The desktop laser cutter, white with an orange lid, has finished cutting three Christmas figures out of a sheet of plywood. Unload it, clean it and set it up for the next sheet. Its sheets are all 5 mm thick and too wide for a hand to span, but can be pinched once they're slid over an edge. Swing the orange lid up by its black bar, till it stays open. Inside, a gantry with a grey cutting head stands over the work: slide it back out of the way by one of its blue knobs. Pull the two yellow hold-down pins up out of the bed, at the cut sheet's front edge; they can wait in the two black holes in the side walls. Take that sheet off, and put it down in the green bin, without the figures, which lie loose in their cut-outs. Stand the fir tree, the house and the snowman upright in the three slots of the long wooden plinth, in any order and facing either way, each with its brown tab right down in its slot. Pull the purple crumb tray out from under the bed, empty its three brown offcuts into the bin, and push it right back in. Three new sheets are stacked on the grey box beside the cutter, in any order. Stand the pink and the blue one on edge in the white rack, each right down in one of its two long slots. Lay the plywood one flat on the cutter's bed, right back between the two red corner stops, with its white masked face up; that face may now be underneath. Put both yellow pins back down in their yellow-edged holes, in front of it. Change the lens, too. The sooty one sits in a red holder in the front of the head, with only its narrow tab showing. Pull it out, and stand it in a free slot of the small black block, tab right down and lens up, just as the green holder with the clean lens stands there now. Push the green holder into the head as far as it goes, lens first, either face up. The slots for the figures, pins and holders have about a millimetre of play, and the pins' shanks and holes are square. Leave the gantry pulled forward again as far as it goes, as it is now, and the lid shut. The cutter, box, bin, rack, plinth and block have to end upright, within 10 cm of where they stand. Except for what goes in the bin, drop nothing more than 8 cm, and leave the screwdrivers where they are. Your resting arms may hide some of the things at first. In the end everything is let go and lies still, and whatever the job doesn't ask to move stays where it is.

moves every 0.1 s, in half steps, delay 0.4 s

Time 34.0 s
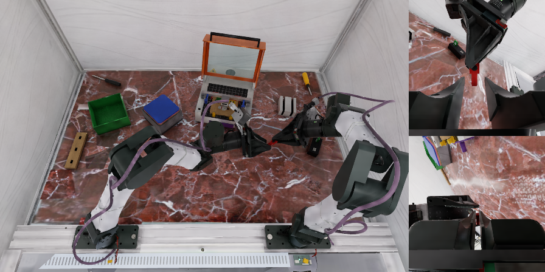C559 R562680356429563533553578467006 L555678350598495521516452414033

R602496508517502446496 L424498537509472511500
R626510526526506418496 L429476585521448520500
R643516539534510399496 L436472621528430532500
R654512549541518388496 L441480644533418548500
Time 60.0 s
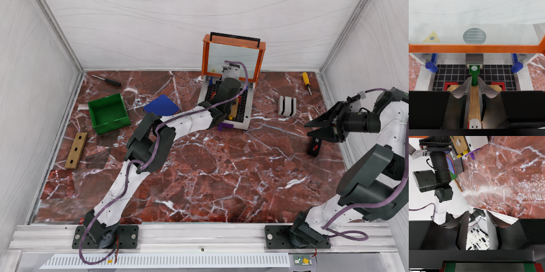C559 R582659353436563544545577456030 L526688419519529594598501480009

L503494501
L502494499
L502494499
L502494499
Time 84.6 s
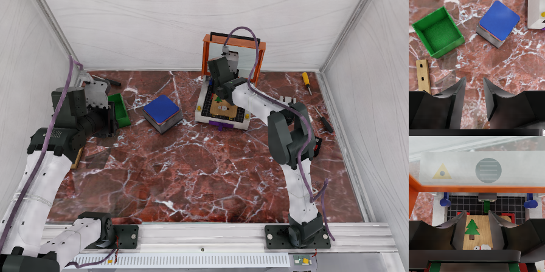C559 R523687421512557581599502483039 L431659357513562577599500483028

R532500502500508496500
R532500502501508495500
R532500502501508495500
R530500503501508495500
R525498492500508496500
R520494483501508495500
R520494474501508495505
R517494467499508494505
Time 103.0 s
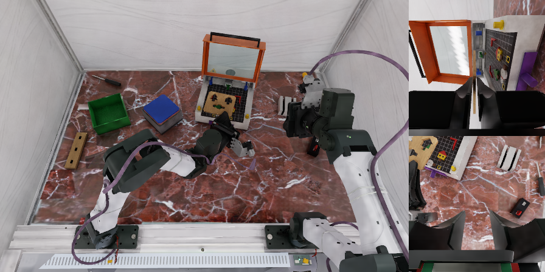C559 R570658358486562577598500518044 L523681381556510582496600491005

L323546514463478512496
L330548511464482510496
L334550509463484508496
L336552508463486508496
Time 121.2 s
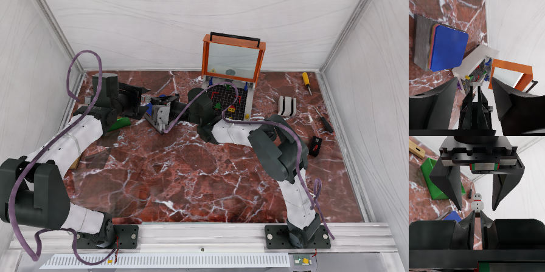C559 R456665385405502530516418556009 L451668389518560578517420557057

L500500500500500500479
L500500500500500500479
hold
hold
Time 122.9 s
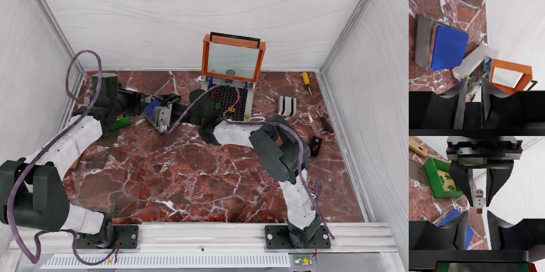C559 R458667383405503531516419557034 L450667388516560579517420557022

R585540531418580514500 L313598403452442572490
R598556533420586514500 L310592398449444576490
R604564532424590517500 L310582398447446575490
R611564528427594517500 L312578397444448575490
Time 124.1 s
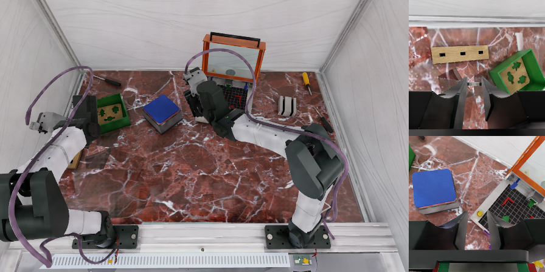C559 R496671393466539585589485543034 L389687358426562527515475596022

R556612516484572505500 L479560464482494508490
R538602510490550499500 L484540468485494506490
R525586511496532498500 L485522470488494507490
R519574505497518495500 L486510471490494506490
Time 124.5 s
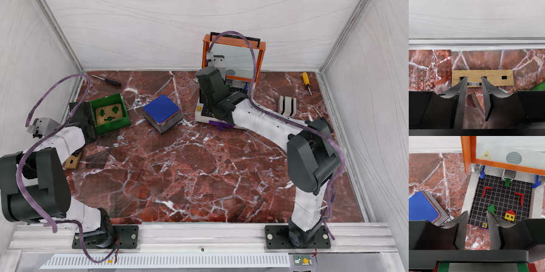C559 R509671400499548588600504499034 L378695353416554512507490599022

R517570502498512492500 L486508469490494506490
R515562498497508490500 L488510468487494505490
R515558498494508490500 L487510466487494505490
R515548498494506490500 L489510469489496504490
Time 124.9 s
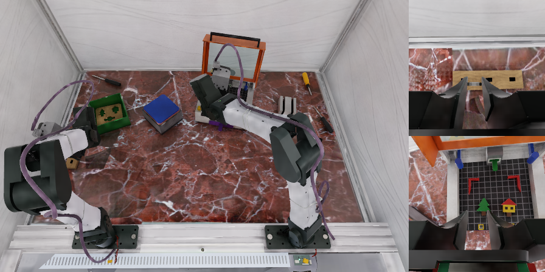C559 R513684401516553583597506477034 L377700352416553510507493599022

R515540498495506491500 L493508476490498503490
R513538499495506491500 L497504488494498501490
R515538498495506491500
R512536497495506491500
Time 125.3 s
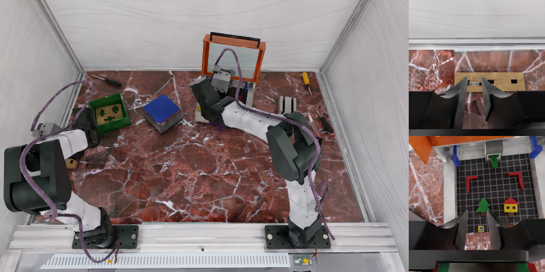C559 R513687401517553583597506476034 L376700351415552508506494600022

R511526496496504493500
R508512498
R505502497
L500498504
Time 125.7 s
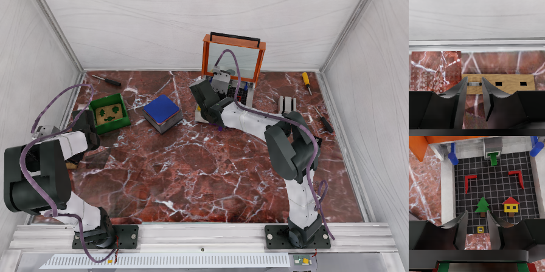C559 R514690401519553582597505474034 L375701348414551505505498600022

L501498506
L501496506
L501496506
L501496506
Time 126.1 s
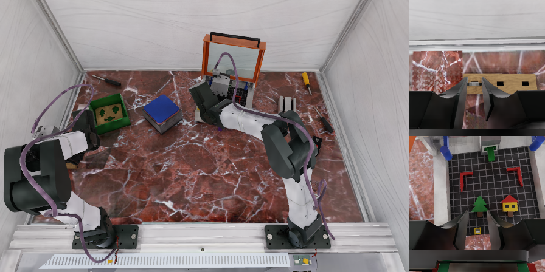C559 R515692401522554581596502473034 L375701348414551505505499600022

L500498504
hold
hold
R504508500498500497500 L501506502499502498490
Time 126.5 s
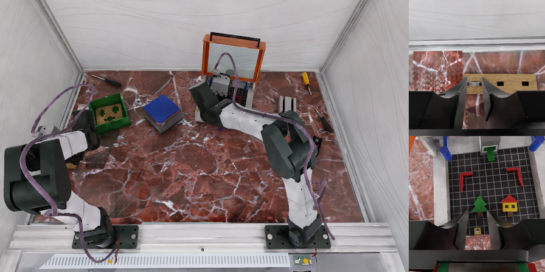C559 R515692401522554582596502473034 L375701348414551505505499600022

R509518499495500496500 L502512499496502498490
R507516500 L503518498495502499490
R507516500 L502524496492502498490
R504514500 L502524496492502498490
R504514500 L501524495492500498490
R503514501 L501516497
R503512501 L503514498
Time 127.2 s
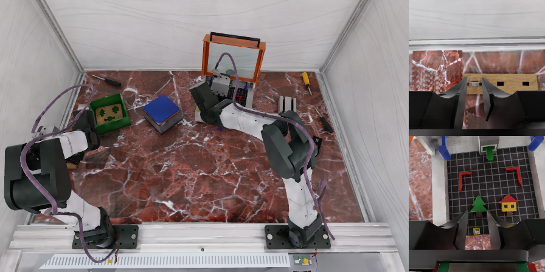C559 R516693401522554581596502473034 L375702348414551504505500600022

R502508499 L503514498
L505514497
L504514495
L505514497
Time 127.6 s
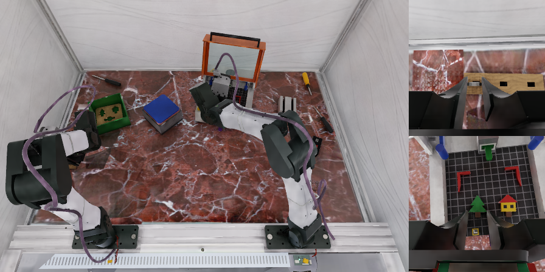C559 R516694401523555581596501472034 L375704347414551502504503600022

L505514497
L505514497
L505514497
L505514497499502494490
L507512496499502494490
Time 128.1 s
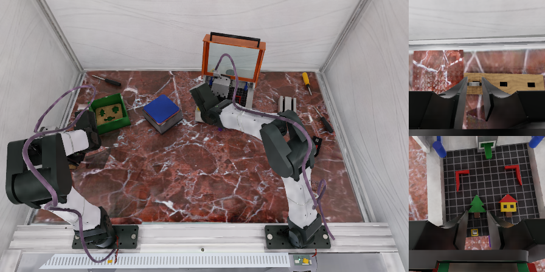C559 R516695401523555580596500472034 L375704347414551502504503600022

L507512496499502494490
L508514498499504494490
R498500501500500500467 L508514498499504494536
R498500501500500500467 L508512498499504494536
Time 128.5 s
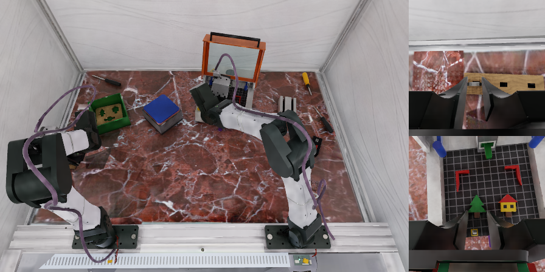C559 R516695401523555580596500472034 L374704347413550501504503600022

R497500499500500500478 L505510497497502495533
R498500501500500500492 L497492499
R499500498500500500492 L496476505507500505500
R501502497499500498492 L495460507513500506500
R501486495496500498492 L494436513523500507500
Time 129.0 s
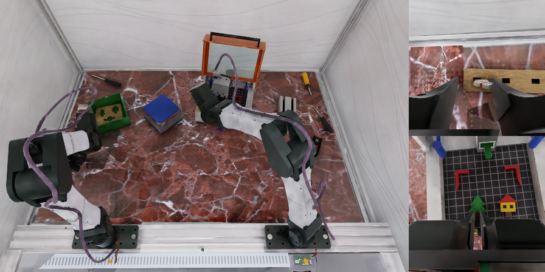C559 R516695401523555580596500472009 L376707347416554502505504600054

R502470492 L491414517529498511500
R494440494497496502492 L490412518530498512500
R485412495500492507492 L489424513525498511500
R469394483506478522492 L493454504511498507500
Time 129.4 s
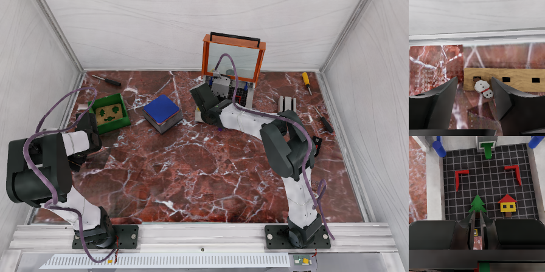C559 R516695401523555580596500472009 L376706347416554503506503600056

R457376474515466538492 L496472500503500505500
R428380452519452549492 L511484496490510492500
R400396436521444552492 L524488493479522480500
R358420428522438554492 L545478494467538464500
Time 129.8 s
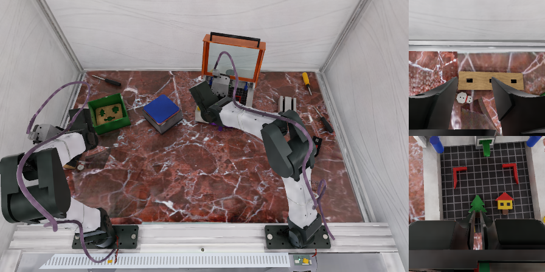C559 R517694400524558578596496473009 L376697349415552510506490599056

R327438418522432554492 L560464500461552449500
R306444410522430554492 L571446507461562437495
R303436409523430556492 L581444504460570428495
R303424414524432558492 L591444500463578424493
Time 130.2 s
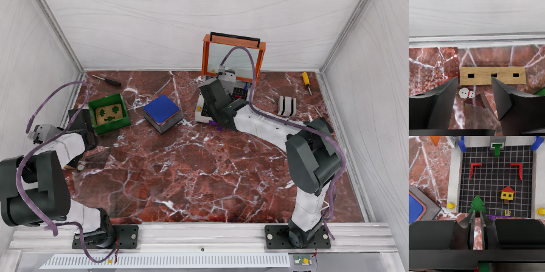C559 R512682391499558582599514492009 L379698349420558512511494599056

R304420415527432558492 L594446498467582420500
R307430416527430558492 L598448501475584417494
R311452414524428553492 L600450501483584415500
R329474422521430548492 L603442505498582413495
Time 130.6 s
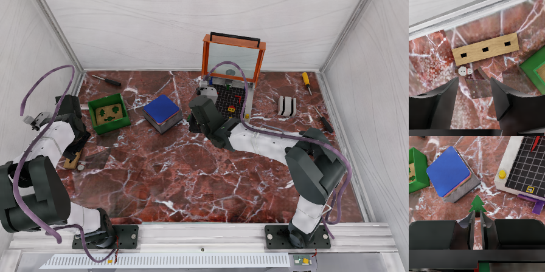C559 R491683377467554578594529519009 L387693352441578519533501594053

R344472432522430545492 L603434509510580411500
R369460463525438546492 L601428515526574410500
R388442491527444547492 L599424519536568412500
R415438508524458541492 L592428518544558416500
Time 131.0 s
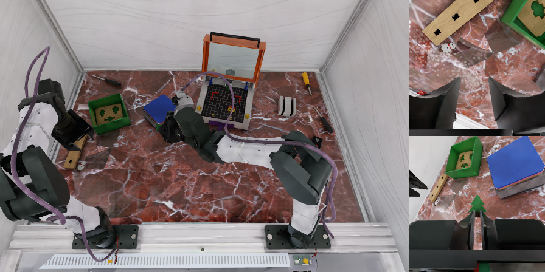C559 R465678365434537566574546548009 L399686355484596523563492577046

R436446514521470532492 L583430523548548421500
R460442514518482527492 L573450526541536436500
R470438508516488523492 L567468531534526452500
R476436502515490521492 L558486524522516471500
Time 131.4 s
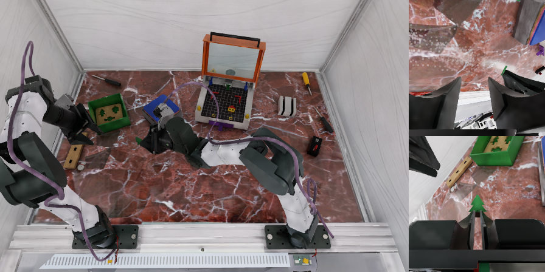C559 R446688357414527543550553568009 L413680357537589526574455550044

R476438502514492520492 L550502515513510483500
R479442503513494518492 L539504507508508490500
R480444505512494516492 L523496507506504494500
R482450506511494515492 L511486510507500496500
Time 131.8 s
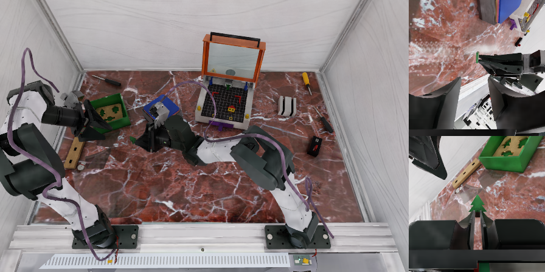C559 R442688359410521537542554573009 L422676360565570529563429532044

R488466503509496511492 L510484508507500496500
R496484500505498504492 L510484508506500494500
L510484506506500494500
R501506502 L509486504504500495500
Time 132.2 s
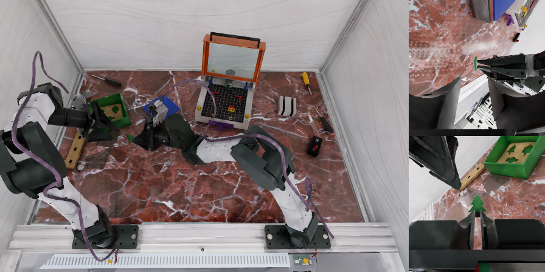C559 R441684359408516536538554575009 L426678361569567528561426528044

R501508502 L506488503
R503508501 L505490501
R503508501 L503492501
R503506501 L500494500
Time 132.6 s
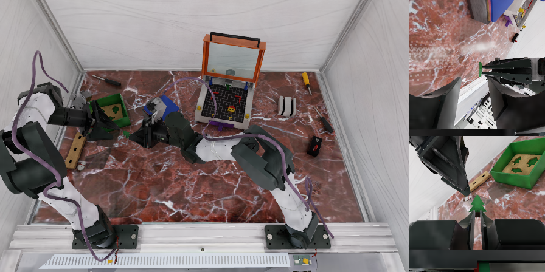C559 R439680359407511535535552578009 L426678361569566529560425527044

R501506502 L498494501
R501506502 L498496501
R501506502 L498496501
R501506502
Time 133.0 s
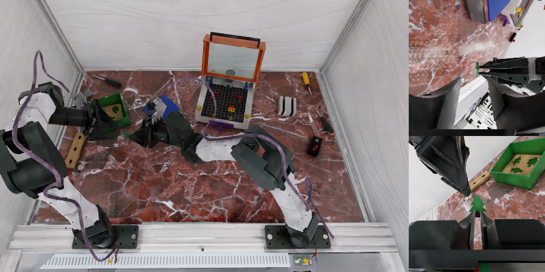C559 R439680359407511535535552578009 L427677362570565529559424527044

R500504500
hold
hold
hold
hold
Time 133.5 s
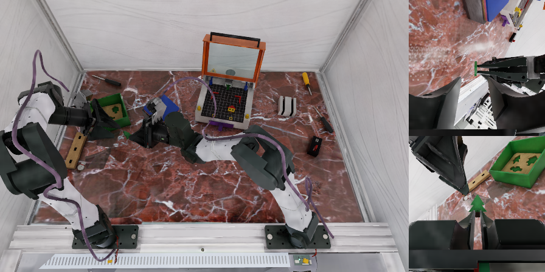C559 R439681359407512535535552577009 L428677362570565530559424526044

L505510509503500501500
L511518519503498501500
L519528521
L529536518
L530542508495500496500
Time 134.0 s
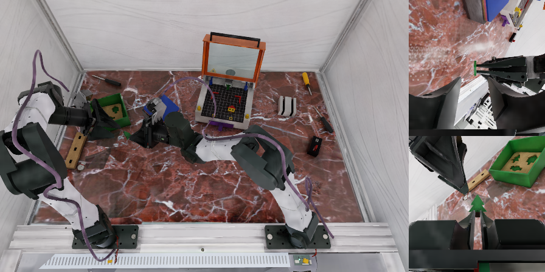C559 R439681359407512535536553577009 L428677362570565530559424526044

L529542502494500497500
L519532501495500496500
L511526498495498496500
L505520497
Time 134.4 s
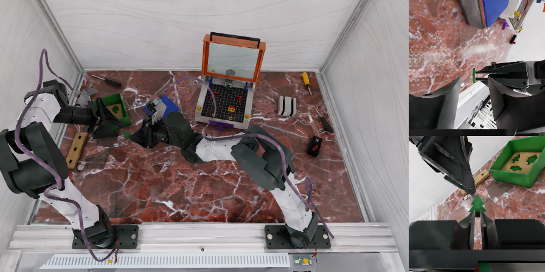C559 R439681359407512535536553577009 L430679365570564531560424524044

L505518497
L504516495494500497500
L504514495
L503514494
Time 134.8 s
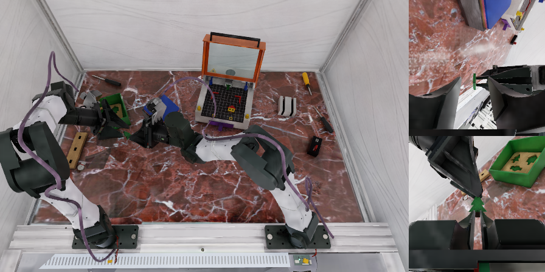C559 R439681359407512535536553577009 L433681365570564531560423524044

L503512494
L504512495
L502508499
L502504499
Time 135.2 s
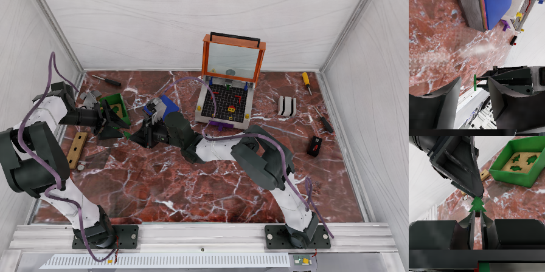C559 R439681359407512535536553577009 L433682365570564531559423524044

hold
hold
hold
L500498500501500502460
